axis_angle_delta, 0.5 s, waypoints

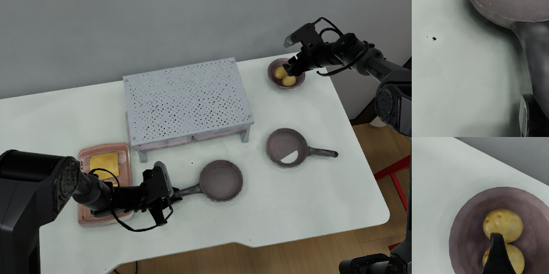R 600 -339 107, 55 22 -80, 46 -89 7, 48. L 287 67 29, 9 -70 -71, -99 -14 1, 19. Camera 63 28 859, 41 -8 -91, -19 -98 0

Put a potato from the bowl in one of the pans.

right position: -0.3 0.2 -0.5; rotation: 0.54 0.82 0.18 1.0; gripper: 4.9
left position: 0.0 -0.1 0.1; rotation: -0.26 0.56 0.79 0.9; gripper: 4.1
